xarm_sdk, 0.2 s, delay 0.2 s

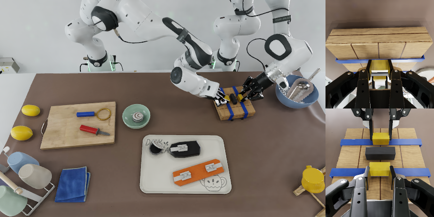R 403 300 66, -11 78 -62, 99 14 -1, 34. L 393 389 67, 7 -55 -83, 99 11 1, 34. Camera 1044 -44 891, -58 3 -81, 3 100 1
right.set_servo_cartesian([403.0, 299.9, 66.2, -179.0, -51.8, 97.0])
right.set_gripper_position(327)
left.set_servo_cartesian([393.3, 388.8, 66.9, 179.3, 33.8, 95.8])
left.set_gripper_position(331)

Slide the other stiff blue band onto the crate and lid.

right.set_servo_cartesian([404.4, 294.8, 66.3, -179.2, -51.9, 97.1])
right.set_gripper_position(497)
left.set_servo_cartesian([394.3, 391.3, 66.9, 179.3, 33.8, 95.8])
left.set_gripper_position(491)
